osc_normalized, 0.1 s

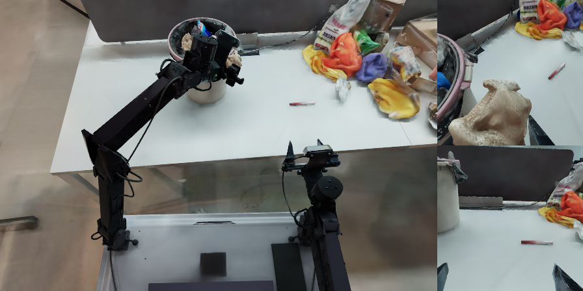R 249 -296 173, 100 5 0, 5 -100 0, 88. L 452 -65 311, 68 -54 -50, -63 -78 0, 45. Camera -139 -16 867, 49 -1 -87, -2 -100 0

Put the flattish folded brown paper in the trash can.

[0.000, 0.000, 0.000, 0.000, 0.000, 0.000, -1.00, 0.122, 0.095, 0.047, -0.026, -0.038, 0.052, 0.12]
